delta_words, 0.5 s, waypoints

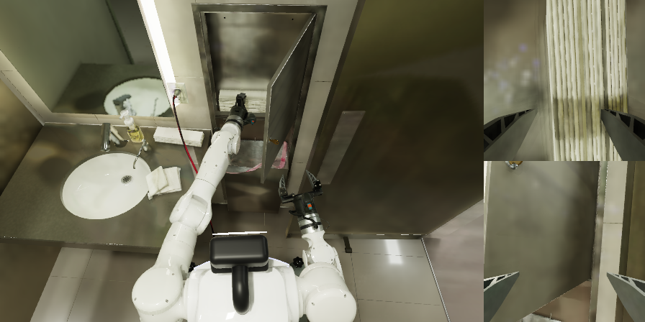R 179 890 535, -21 -20 96, 98 -8 20, 84. L -10 916 945, 23 20 95, -5 98 -20, 70. Camera 1101, -1 83 56, 100 2 0

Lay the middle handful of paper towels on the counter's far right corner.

L right 2 up 1 away 10 tipaway 0
